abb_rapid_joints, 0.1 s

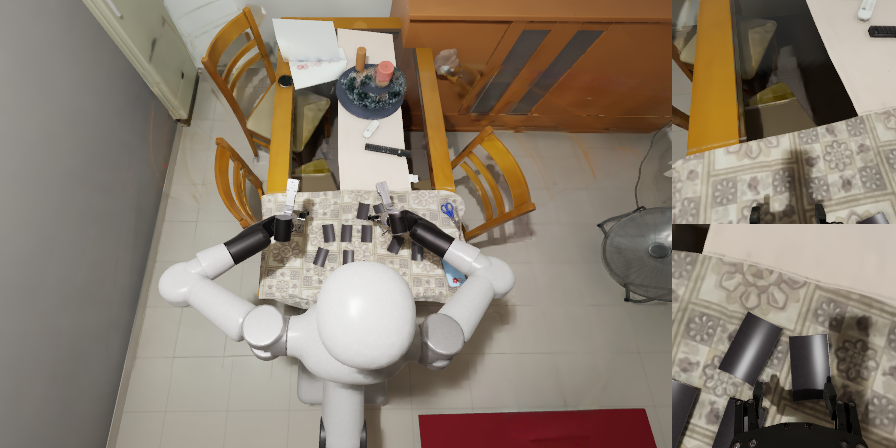R joints 69 43 -89 -94 115 35 -47, 495 -124 47, 43 14 -89, 29 -96 -1, 64. L joints -72 60 92 -111 -115 24 49, 477 224 105, 58 -6 -81, -10 -100 0, 60. Camera 40 51 1278, 31 1 -95, 5 -100 1
T_ROB_R: MoveAbsJ [68.7,43.2,-89.4,-94.4,114.6,35.5,-47.1], vmax, fine, tool0;
T_ROB_R: g_MoveTo 63.7;
T_ROB_L: MoveAbsJ [-72.3,60.4,92.4,-111.0,-114.6,23.7,49.3], vmax, fine, tool0;
T_ROB_L: g_MoveTo 59.7;

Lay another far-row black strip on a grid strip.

T_ROB_R: MoveAbsJ [69.6,44.3,-90.8,-89.9,106.5,38.7,-35.7], vmax, fine, tool0;
T_ROB_R: g_MoveTo 63.5;
T_ROB_L: g_MoveTo 60.1;
